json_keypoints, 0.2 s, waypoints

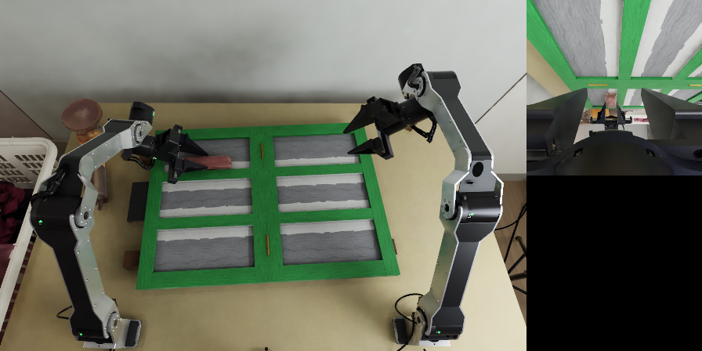R 428 -211 153, -4 70 -71, -100 -5 0, 60. L 419 171 70, 4 -83 -56, 100 4 2, 38. Camera -1 15 810, 45 -1 -89, 0 -100 1
{"right": {"points": [432.7, -295.1, 237.8, 468.1, -208.6, 152.7, 388.6, -212.9, 152.5]}, "left": {"points": [414.2, 270.3, 137.0, 448.3, 172.2, 70.2, 390.0, 169.9, 69.3]}}

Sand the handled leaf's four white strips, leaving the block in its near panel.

{"right": {"points": [432.6, -295.1, 237.8, 468.4, -208.4, 152.8, 388.2, -212.8, 152.5]}, "left": {"points": [413.3, 286.9, 134.5, 428.1, 189.0, 65.9, 408.1, 188.0, 65.9]}}
